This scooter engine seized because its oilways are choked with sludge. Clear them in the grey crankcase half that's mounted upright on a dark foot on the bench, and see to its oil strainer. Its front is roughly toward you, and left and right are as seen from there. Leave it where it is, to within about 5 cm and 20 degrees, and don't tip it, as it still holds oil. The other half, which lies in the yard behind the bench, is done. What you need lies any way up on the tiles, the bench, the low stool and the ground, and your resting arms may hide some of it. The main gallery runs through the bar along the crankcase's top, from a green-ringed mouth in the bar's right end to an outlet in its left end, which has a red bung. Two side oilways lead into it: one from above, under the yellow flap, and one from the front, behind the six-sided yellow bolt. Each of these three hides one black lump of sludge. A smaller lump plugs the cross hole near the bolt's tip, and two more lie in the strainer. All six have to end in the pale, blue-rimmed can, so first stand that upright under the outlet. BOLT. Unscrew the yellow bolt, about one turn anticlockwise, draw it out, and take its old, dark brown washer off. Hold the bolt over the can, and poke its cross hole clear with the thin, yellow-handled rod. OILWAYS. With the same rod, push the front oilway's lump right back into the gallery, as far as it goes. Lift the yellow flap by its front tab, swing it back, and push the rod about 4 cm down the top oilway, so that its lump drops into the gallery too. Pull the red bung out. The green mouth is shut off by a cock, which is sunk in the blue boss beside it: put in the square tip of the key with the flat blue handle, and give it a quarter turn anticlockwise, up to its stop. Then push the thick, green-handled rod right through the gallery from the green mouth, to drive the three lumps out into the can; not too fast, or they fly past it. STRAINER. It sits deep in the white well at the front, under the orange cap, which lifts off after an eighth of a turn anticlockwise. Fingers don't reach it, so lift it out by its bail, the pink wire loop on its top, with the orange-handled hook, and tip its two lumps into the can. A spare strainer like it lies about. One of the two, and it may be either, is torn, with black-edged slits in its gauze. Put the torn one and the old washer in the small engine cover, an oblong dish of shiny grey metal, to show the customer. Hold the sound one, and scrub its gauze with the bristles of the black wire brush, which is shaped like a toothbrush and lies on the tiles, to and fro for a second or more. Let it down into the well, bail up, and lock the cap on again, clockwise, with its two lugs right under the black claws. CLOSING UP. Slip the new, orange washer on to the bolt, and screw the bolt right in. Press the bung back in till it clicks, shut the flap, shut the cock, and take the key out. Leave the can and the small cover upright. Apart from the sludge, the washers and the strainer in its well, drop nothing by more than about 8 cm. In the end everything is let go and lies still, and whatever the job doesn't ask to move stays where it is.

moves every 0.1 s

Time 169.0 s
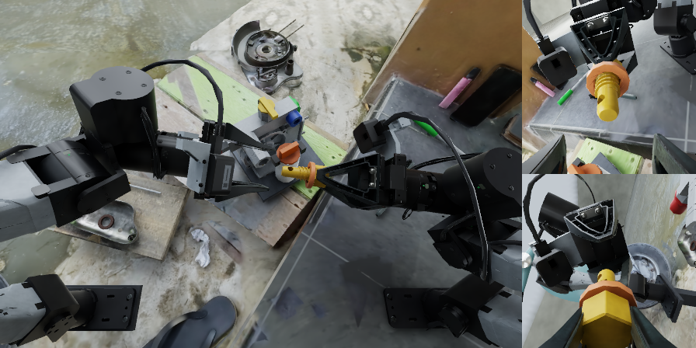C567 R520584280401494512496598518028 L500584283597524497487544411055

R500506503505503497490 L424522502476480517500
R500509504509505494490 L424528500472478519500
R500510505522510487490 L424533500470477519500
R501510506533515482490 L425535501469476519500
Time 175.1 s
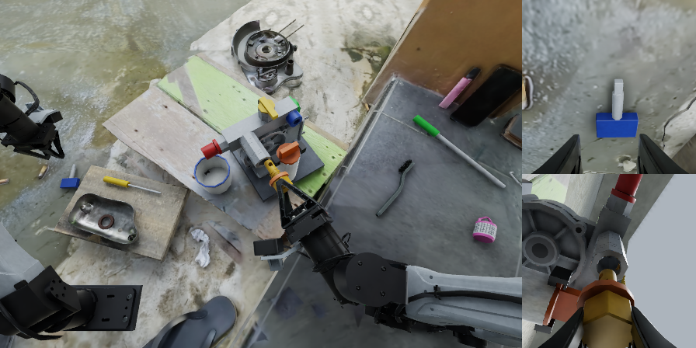C567 R510604285449503586463409481028 L354659325502598483600500507037

R490501506
R489500507
R500500500500500500490
hold
R500500500
R500500500
R499501498
R498501496
R496501496
R494501497
R494501498
R493501500
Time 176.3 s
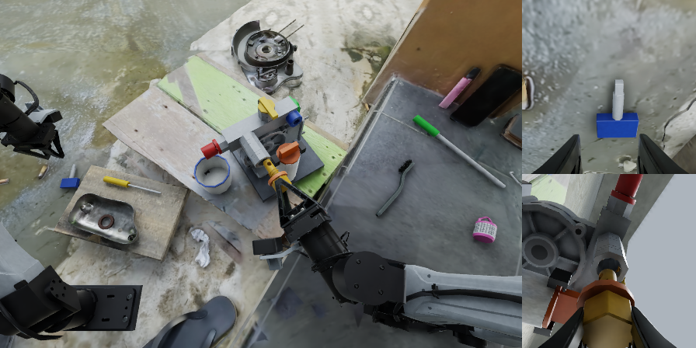C567 R509605285449503586463409481028 L354659325502599483600500507037

R493501502
R493501502
R493501502
R493501502
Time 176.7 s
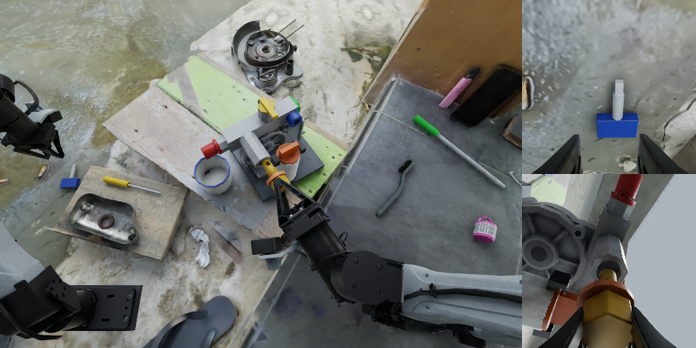C567 R508605285449503586463409481028 L354659325502599483600500507037

R493501502
R494501501
R494501501
R494501501
R494500501
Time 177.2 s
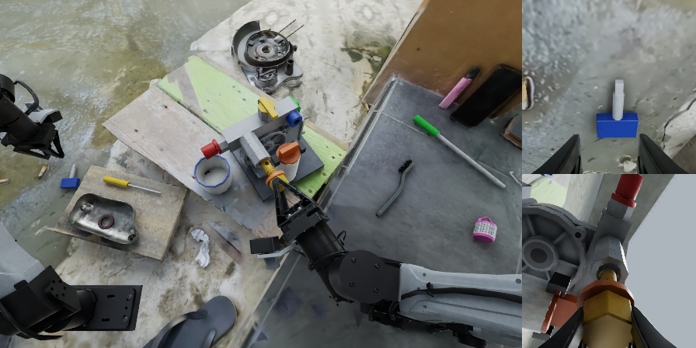C567 R508605286449503586463409481028 L354659325502599483600500507037

R496500501
R498500500
hold
hold
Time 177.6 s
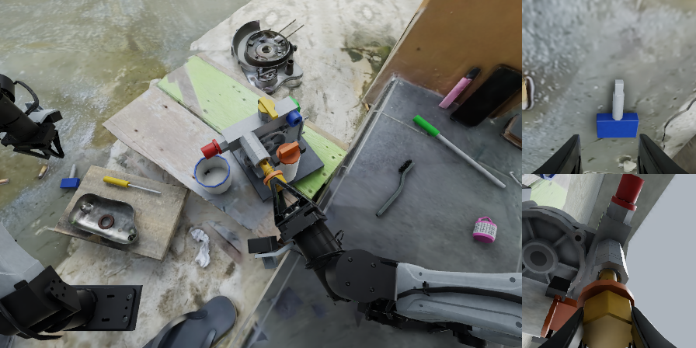C567 R507605286449503586463409481028 L354659325502599483600500507037

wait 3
R498500501
R496500501
R495501503
R495501505
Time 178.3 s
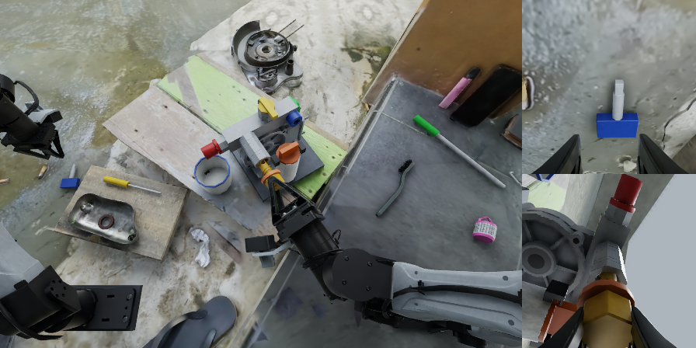C567 R506605286449503586463409481028 L354659325502599483600500507037

R496501506
R496501507
R496501507
R496502507
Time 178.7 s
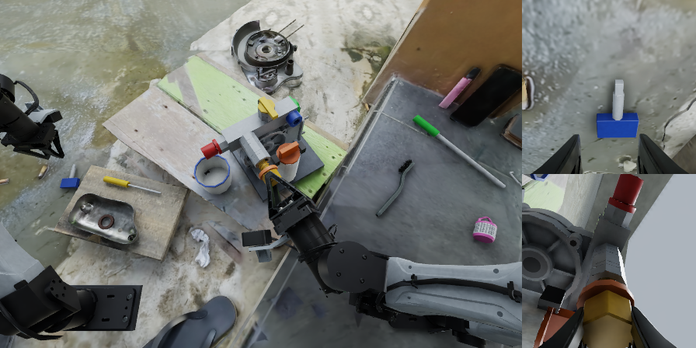C567 R505605289450502586464409481028 L354659325502599483600500507037

R495502507
R496502507
R500500500500500500490
hold
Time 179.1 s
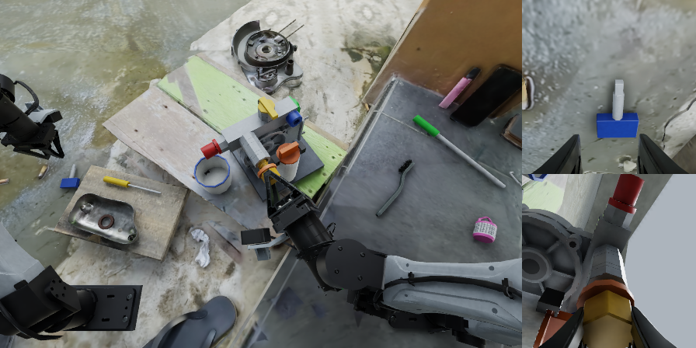C567 R504605289450502586464409481028 L354659325502599483600500507037

R501500500
R501500499
R502500498
R502500498
R502501499487500522490 L500508500501501500500
R502501500475500544490 L500515500502501501500
R502501501465500562490 L503524495
R502501501459501571490 L507531489500502500500
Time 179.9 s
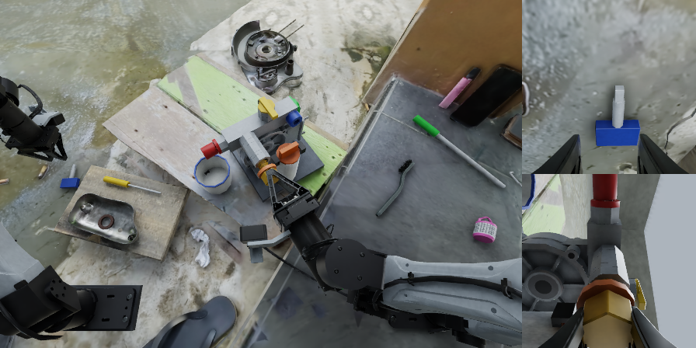C567 R504605289450502586501400503028 L355663324501599483600500507037

R502501501456501576490 L506532488
R501500502455501579490 L503529492501502500500
R501500502455501580490 L501527495
R500500503454501581490 L501526496
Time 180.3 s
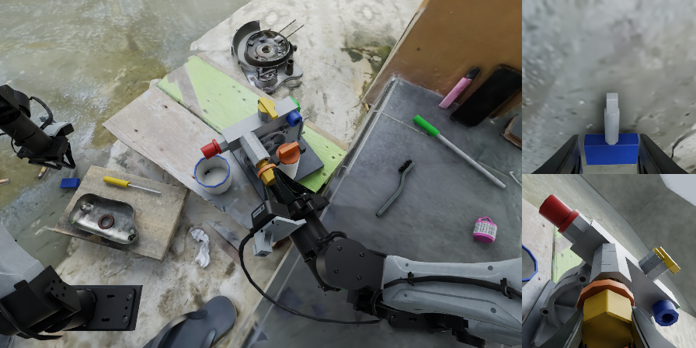C567 R504605289450503586566436540028 L356669322501599484600500506037

R500500503454501581490 L502525495
R500500503454501581490 L503524494
R500500503454501581490 L503520493
R499500503454501581490 L503517493
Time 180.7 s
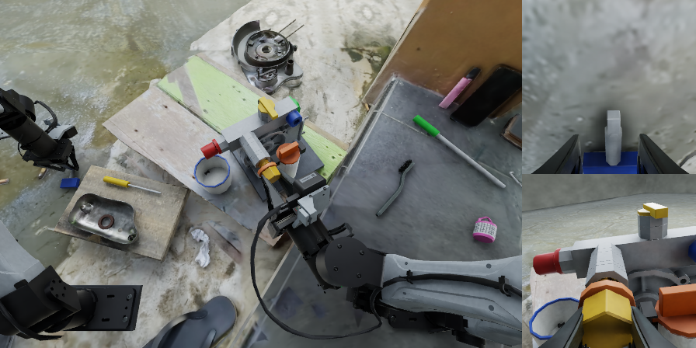C567 R504605290450502586585520549028 L356673322500599485600500506037

R499500503454501581490 L503514493
R499501503454501580490 L503513493497501499500
R499501502454500580490 L503512493497501499500
R500501502455500580490 L504512492497501498500
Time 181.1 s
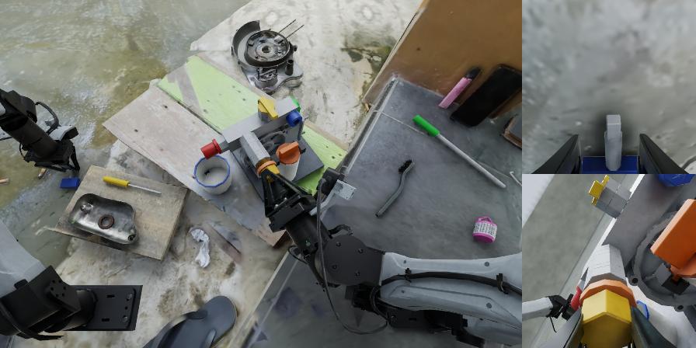C567 R504605290449502586540589521028 L356674322501599485600500506037

R500501503455501579490 L503510493
R500501503455501579490 L503508495
R500501502467500556490 L502505496
R500501502480500534490 L501503497
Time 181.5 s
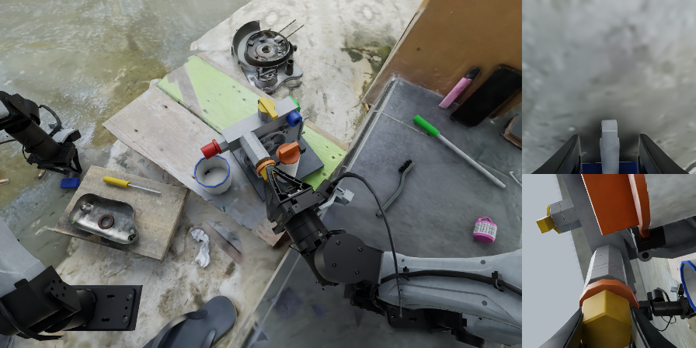C567 R504605291449502586474595483028 L357676321501599483600499505037

R500501501490500517490 L501502498
R501501501495500508490 L500502498
R501501501497501503490 L500502498
L500502498
